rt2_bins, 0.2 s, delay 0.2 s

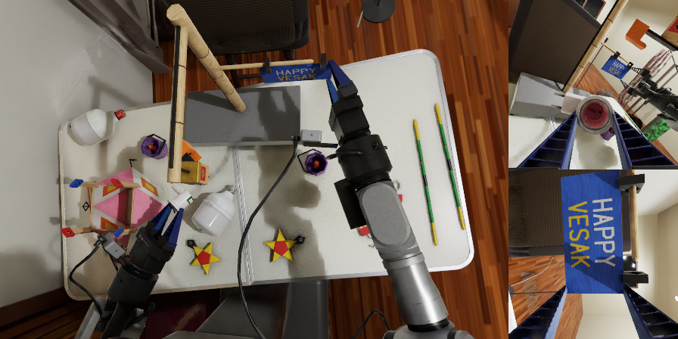R 558 -240 270, 93 37 -10, 11 -2 99, 74. L 276 109 250, 90 -44 0, -36 -73 58, 46. Camera 284 -201 903, 11 19 -98, 0 -98 -19

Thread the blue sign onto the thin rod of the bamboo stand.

0 128 128 128 128 128 128 173 128 128 128 128 128 128 252
